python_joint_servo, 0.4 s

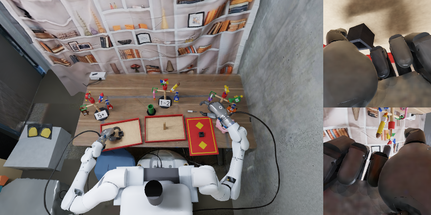R joints -73 -30 34 -112 -10 38 36, 461 -279 329, 40 65 -64, -85 1 -52, 38, tips -40 -141 234, -38 -188 234, -9 -140 134, 11 -142 126, 27 -153 114. L joints 100 51 -16 -108 18 -7 -8, 391 337 29, 8 -49 -87, 95 30 -8, 57, tips -46 137 230, -46 204 230, -13 148 138, 9 151 137, 24 157 120. Camera -110 -33 1416, 47 2 -88, 0 -100 -2
right.servo_j([-1.281, -0.529, 0.594, -1.958, -0.175, 0.671, 0.624])
right.gripper.move(0.038)
right.move_thumb(-0.040, -0.141, 0.234)
right.move_index(-0.038, -0.188, 0.234)
right.move_middle(-0.009, -0.140, 0.134)
right.move_ring(0.011, -0.142, 0.126)
right.move_little(0.027, -0.153, 0.114)
left.servo_j([1.738, 0.894, -0.277, -1.878, 0.309, -0.115, -0.140])
left.gripper.move(0.057)
left.move_thumb(-0.046, 0.137, 0.230)
left.move_index(-0.046, 0.204, 0.230)
left.move_middle(-0.013, 0.148, 0.138)
left.move_ring(0.009, 0.151, 0.137)
left.move_little(0.024, 0.157, 0.120)

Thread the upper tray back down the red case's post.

right.gripper.move(0.037)
right.move_thumb(-0.040, -0.140, 0.234)
left.servo_j([1.725, 0.886, -0.255, -1.882, 0.324, -0.095, -0.126])
left.gripper.move(0.049)
left.move_thumb(-0.045, 0.140, 0.230)
left.move_index(-0.045, 0.202, 0.230)
